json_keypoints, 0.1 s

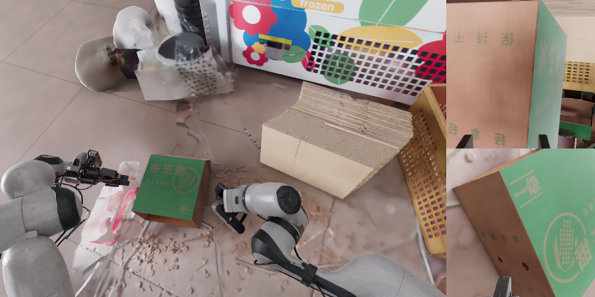R 432 -88 241, 25 60 -76, 46 62 64, 0. L 517 325 163, -1 -94 -34, 4 -34 94, 55. Camera 154 -207 1097, 49 12 -87, 6 -99 -10
{"right": {"points": [402.1, -160.3, 332.6, 427.1, -94.6, 234.9, 436.3, -82.1, 247.7]}, "left": {"points": [518.4, 438.3, 203.4, 518.6, 312.8, 198.1, 515.9, 337.9, 127.9]}}

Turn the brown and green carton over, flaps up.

{"right": {"points": [431.0, -153.1, 297.0, 451.2, -80.0, 203.4, 461.4, -68.8, 216.5]}, "left": {"points": [540.1, 436.4, 172.7, 535.9, 311.1, 182.3, 531.1, 328.2, 109.4]}}
